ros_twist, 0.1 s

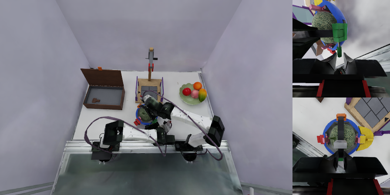R 197 -22 158, 41 36 -83, 65 -76 -1, 18. L 111 -5 109, 71 8 -70, -59 -48 -65, 26. Camera -132 25 973, 50 -2 -87, -1 -100 2

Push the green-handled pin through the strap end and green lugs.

right_twist: {linear: {x: 0.000, y: 0.000, z: 0.000}, angular: {x: 0.00, y: 0.00, z: 0.00}}
right_gripper: {position: 0.000}
left_twist: {linear: {x: -0.001, y: 0.005, z: -0.002}, angular: {x: 0.04, y: -0.02, z: 0.00}}
left_gripper: {position: 0.026}
